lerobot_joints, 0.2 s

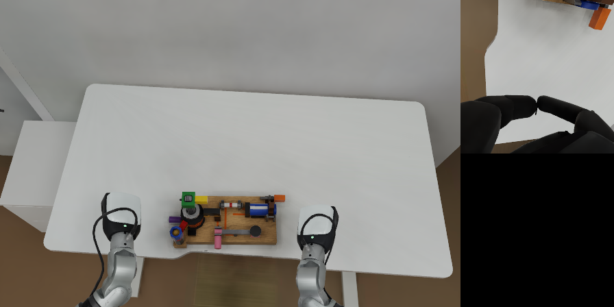R joints 2 -62 37 -41 -75 53 47, 307 -256 151, 25 -32 -91, 97 14 22, 0, tips -11 105 183, -9 120 186, -17 98 120, -37 101 116, -58 103 121. L joints -4 70 -21 -40 70 34 -55, 336 250 168, 33 37 -87, 94 -17 29, 21, tips -6 86 196, -5 122 200, 5 92 124, 26 97 121, 46 101 126. Camera -3 -30 1193, 45 0 -89, 0 -100 0
{"right_j1.pos": 2.1, "right_j2.pos": -61.9, "right_j3.pos": 37.1, "right_j4.pos": -41.3, "right_j5.pos": -75.4, "right_j6.pos": 53.5, "right_j7.pos": 46.8, "right_grip.pos": 0, "right_thumb_x.pos": -11.4, "right_thumb_y.pos": 104.7, "right_thumb_z.pos": 182.7, "right_index_x.pos": -8.7, "right_index_y.pos": 119.9, "right_index_z.pos": 185.8, "right_middle_x.pos": -16.9, "right_middle_y.pos": 97.9, "right_middle_z.pos": 120.2, "right_ring_x.pos": -37.5, "right_ring_y.pos": 100.9, "right_ring_z.pos": 116.2, "right_little_x.pos": -57.9, "right_little_y.pos": 102.8, "right_little_z.pos": 120.6, "left_j1.pos": -3.9, "left_j2.pos": 70.5, "left_j3.pos": -20.8, "left_j4.pos": -40.5, "left_j5.pos": 70.0, "left_j6.pos": 33.6, "left_j7.pos": -55.0, "left_grip.pos": 21, "left_thumb_x.pos": -5.8, "left_thumb_y.pos": 85.8, "left_thumb_z.pos": 196.3, "left_index_x.pos": -5.1, "left_index_y.pos": 122.0, "left_index_z.pos": 200.3, "left_middle_x.pos": 5.2, "left_middle_y.pos": 91.9, "left_middle_z.pos": 124.5, "left_ring_x.pos": 25.5, "left_ring_y.pos": 97.3, "left_ring_z.pos": 121.3, "left_little_x.pos": 45.6, "left_little_y.pos": 100.6, "left_little_z.pos": 125.9}

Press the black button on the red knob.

{"right_j1.pos": 3.6, "right_j2.pos": -63.4, "right_j3.pos": 35.6, "right_j4.pos": -40.6, "right_j5.pos": -77.3, "right_j6.pos": 55.4, "right_j7.pos": 45.1, "right_grip.pos": 0, "right_thumb_x.pos": -11.4, "right_thumb_y.pos": 104.5, "right_thumb_z.pos": 182.9, "right_index_x.pos": -8.7, "right_index_y.pos": 119.7, "right_index_z.pos": 185.6, "right_middle_x.pos": -16.9, "right_middle_y.pos": 97.9, "right_middle_z.pos": 120.2, "right_ring_x.pos": -37.5, "right_ring_y.pos": 100.9, "right_ring_z.pos": 116.2, "right_little_x.pos": -57.9, "right_little_y.pos": 102.8, "right_little_z.pos": 120.5, "left_j1.pos": -3.9, "left_j2.pos": 70.5, "left_j3.pos": -20.8, "left_j4.pos": -40.5, "left_j5.pos": 70.0, "left_j6.pos": 33.6, "left_j7.pos": -55.0, "left_grip.pos": 26, "left_thumb_x.pos": -5.8, "left_thumb_y.pos": 86.6, "left_thumb_z.pos": 195.9, "left_index_x.pos": -5.1, "left_index_y.pos": 121.3, "left_index_z.pos": 199.9, "left_middle_x.pos": 5.2, "left_middle_y.pos": 91.9, "left_middle_z.pos": 124.4, "left_ring_x.pos": 25.5, "left_ring_y.pos": 97.4, "left_ring_z.pos": 121.2, "left_little_x.pos": 45.5, "left_little_y.pos": 100.6, "left_little_z.pos": 125.9}
